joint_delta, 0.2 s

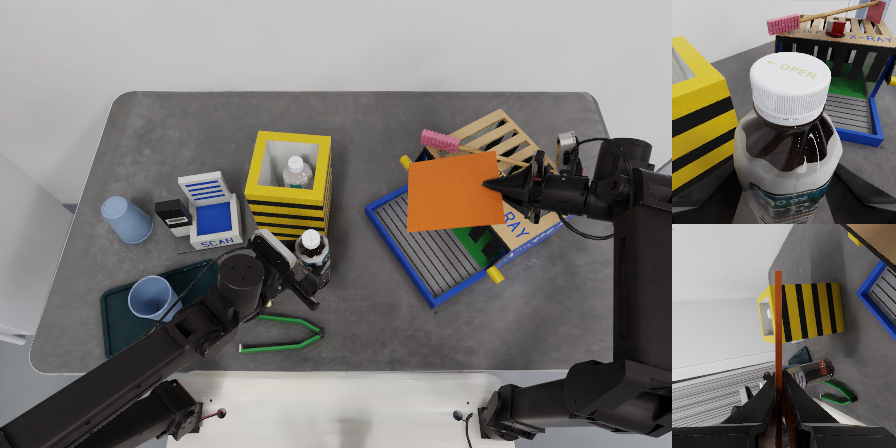R joints -15 89 92 -70 -67 22, 349 -238 321, 39 84 -38, -17 -34 -93, 4. L joints -42 61 36 2 1 2, 269 56 201, 65 -63 -43, -69 -72 1, 54. Camera 2 8 893, 43 1 -90, 2 -100 0

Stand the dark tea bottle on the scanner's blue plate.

R500500500500500500496 L498499501501497498460
